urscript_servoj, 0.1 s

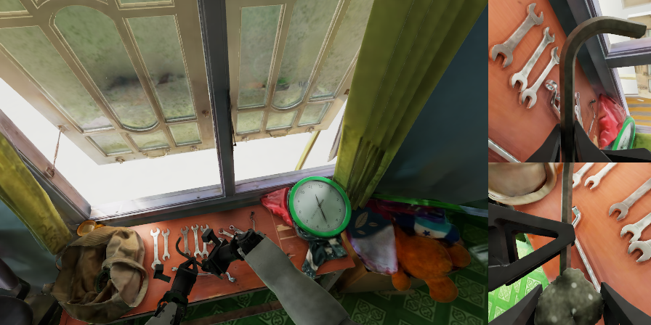R joints -13 -2 41 62 1 -34 45, 446 192 123, -6 72 -69, 84 -33 -42, 48. L joints -20 22 -15 -85 92 -4 2, 454 247 116, 88 -14 -45, 38 -35 86, 11. Torso joints -30. Base. Camera 159 61 1002, 65 0 -76, 0 -100 0
servoj([-0.2335, -0.0345, 0.7143, 1.0780, 0.0252, -0.5856, 0.7907]) # right
rq_move(119) # right
servoj([-0.3445, 0.3785, -0.2532, -1.4803, 1.6113, -0.0735, 0.0337]) # left
rq_move(224) # left
set_torso([-0.030])
set_base([0.000, 0.000, 0.0000])

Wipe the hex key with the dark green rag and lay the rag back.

servoj([-0.2164, -0.0555, 0.7121, 1.1052, 0.0238, -0.5851, 0.7971]) # right
rq_move(242) # right
servoj([-0.3344, 0.3885, -0.2398, -1.4700, 1.6247, -0.0468, 0.0395]) # left
rq_move(255) # left
set_base([0.000, 0.000, 0.0001])
